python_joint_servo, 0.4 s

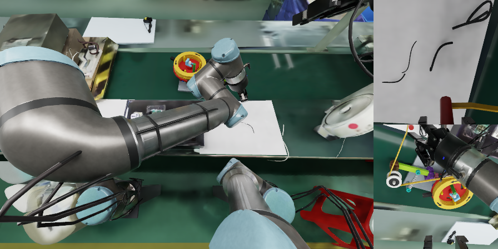R joints 51 -113 90 -78 -50 -55, 451 -282 532, 53 40 -75, -40 89 20, 26. L joints 33 -65 94 -147 -105 24, 456 -271 187, 5 -53 -85, 100 9 0, 38. Camera 76 1 753, 38 0 -93, 1 -100 0
right.servo_j([0.885, -1.973, 1.563, -1.364, -0.868, -0.962])
right.gripper.move(0.026)
left.servo_j([0.579, -1.139, 1.639, -2.572, -1.827, 0.421])
left.gripper.move(0.038)

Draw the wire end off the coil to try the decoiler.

left.servo_j([0.593, -1.195, 1.646, -2.519, -1.833, 0.433])
